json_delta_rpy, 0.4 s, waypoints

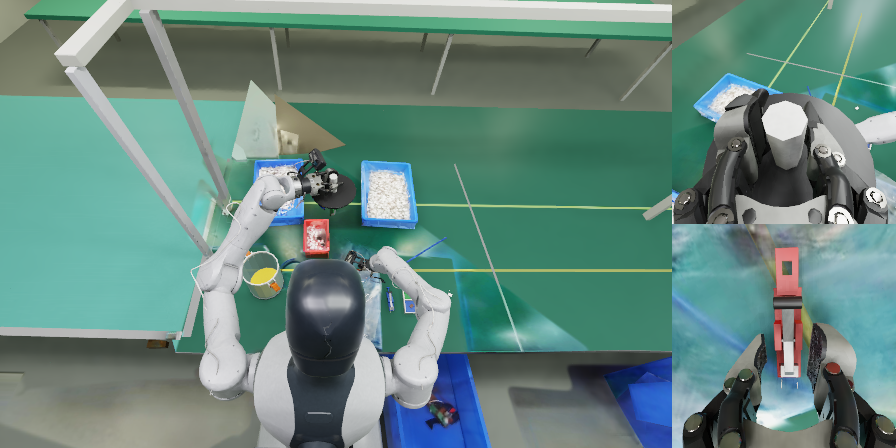R 520 -162 22, 17 37 -91, 90 -43 0, 37. L 608 -36 593, 41 -89 -21, -91 -42 0, 27. Camera -108 -20 1408, 55 -1 -84, 2 -100 2

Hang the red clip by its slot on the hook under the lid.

{"right": {"position": {"x": -0.2, "y": -0.7, "z": -4.3}, "rotation": {"roll": -0.1, "pitch": 0.1, "yaw": 0.0}}, "left": {"position": {"x": 0.2, "y": 0.2, "z": 0.0}, "grip": 0.00}}
